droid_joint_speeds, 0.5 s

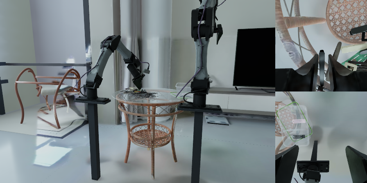R joints -11 82 115 -87 -5 -10, 265 -351 343, 59 -3 -81, 0 -100 4, 87. L joints -15 124 91 -40 31 64, 428 133 18, 11 -56 -82, -99 -13 -4, 18. Camera -959 -281 252, 94 29 -18, 30 -95 0

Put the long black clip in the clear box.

[0.00, 0.00, 0.00, 0.00, 0.00, 0.00, 0.00, 0.01, 0.00, 0.00, 0.01, 0.01, 0.00, 0.80]
